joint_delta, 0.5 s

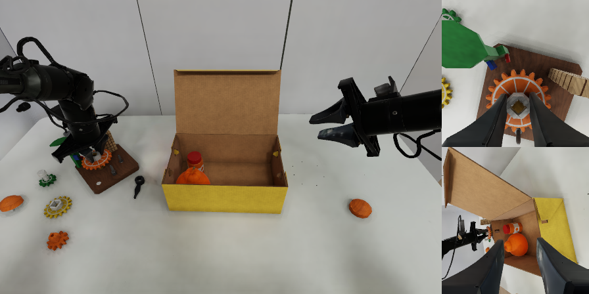R joints -11 93 -54 72 53 -33, 385 -215 197, 50 66 -55, -19 -54 -82, 35. L joints -3 122 -90 18 54 -74, 454 318 65, 14 22 -96, 86 -51 1, 24. Camera 15 -16 491, 73 1 -68, -1 -100 -2

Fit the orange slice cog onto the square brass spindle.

R500500500500500500499 L499512520516467483476
